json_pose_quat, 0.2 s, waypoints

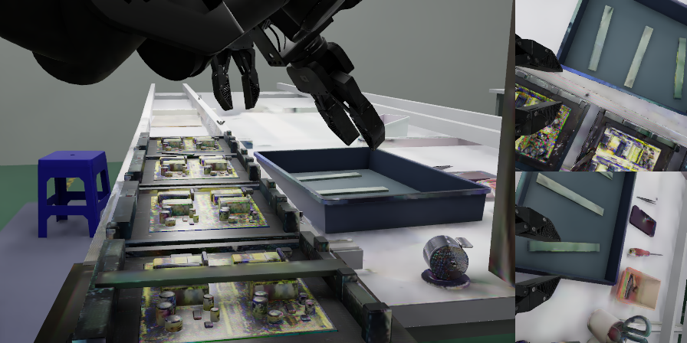R 532 32 135, 59 19 -78, 31 -95 0, 53. L 392 370 157, 10 -22 -97, -90 -43 0, 48. Camera 237 -718 254, 17 96 -21, 98 -18 0
{"right": {"position": [0.532, 0.032, 0.135], "rotation": [0.050, -0.932, -0.148, -0.326], "gripper": 0.053}, "left": {"position": [0.392, 0.370, 0.157], "rotation": [0.065, 0.838, -0.532, 0.100], "gripper": 0.048}}

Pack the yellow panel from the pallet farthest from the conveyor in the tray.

{"right": {"position": [0.547, 0.058, 0.118], "rotation": [0.052, -0.934, -0.156, -0.317], "gripper": 0.049}, "left": {"position": [0.368, 0.391, 0.159], "rotation": [0.072, 0.797, -0.592, 0.096]}}
